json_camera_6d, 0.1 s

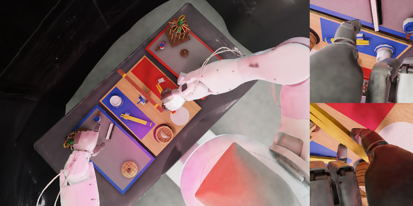R 61 -12 913, -27 -14 95, 84 -52 16, 18, tips -44 -81 196, -43 -107 196, -25 -78 96, -5 -80 91, 13 -87 81. L -259 159 849, 0 8 100, -30 -95 8, 62, tips -54 60 199, -53 133 199, -27 76 99, -5 79 94, 13 84 84. Camera 1010, 0 -9 -100
{"right": {"position": [0.061, -0.012, 0.913], "rotation": [-0.470, -0.844, -0.256, 0.841, -0.517, 0.161], "gripper": 0.018, "thumb": [-0.044, -0.081, 0.196], "index": [-0.043, -0.107, 0.196], "middle": [-0.025, -0.078, 0.096], "ring": [-0.005, -0.080, 0.091], "little": [0.013, -0.087, 0.081]}, "left": {"position": [-0.259, 0.159, 0.849], "rotation": [-0.954, 0.298, -0.025, -0.299, -0.951, 0.078], "gripper": 0.062, "thumb": [-0.054, 0.060, 0.199], "index": [-0.053, 0.133, 0.199], "middle": [-0.027, 0.076, 0.099], "ring": [-0.005, 0.079, 0.094], "little": [0.013, 0.084, 0.084]}}

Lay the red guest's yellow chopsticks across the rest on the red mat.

{"right": {"position": [0.059, -0.051, 0.938], "rotation": [-0.387, -0.883, -0.266, 0.887, -0.436, 0.156], "gripper": 0.000, "thumb": [-0.044, -0.081, 0.196], "index": [-0.043, -0.107, 0.196], "middle": [-0.025, -0.078, 0.096], "ring": [-0.005, -0.080, 0.091], "little": [0.013, -0.087, 0.081]}, "left": {"position": [-0.259, 0.158, 0.849], "rotation": [-0.954, 0.298, -0.023, -0.299, -0.951, 0.078], "gripper": 0.064, "thumb": [-0.054, 0.061, 0.199], "index": [-0.053, 0.132, 0.199], "middle": [-0.027, 0.076, 0.099], "ring": [-0.005, 0.079, 0.094], "little": [0.013, 0.084, 0.084]}}
